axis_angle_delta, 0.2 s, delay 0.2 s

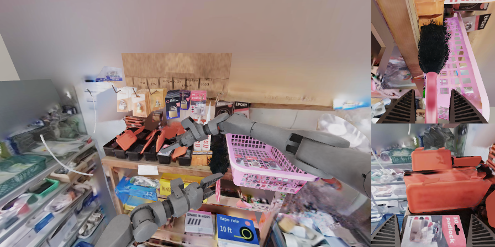R 545 128 94, 21 84 -50, 97 -25 0, 115. L 350 -126 29, 52 -85 -2, -1 -3 100, 60. Base. Camera -113 24 492, 93 0 -37, 1 -100 1

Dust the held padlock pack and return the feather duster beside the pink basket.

right position: -0.5 0.3 0.3; rotation: -0.45 0.77 0.46 0.5; gripper: 11.6
left position: -1.1 2.1 0.1; rotation: 0.17 -0.98 0.09 0.2; gripper: 6.0
base: 0.0 0.0 0.0
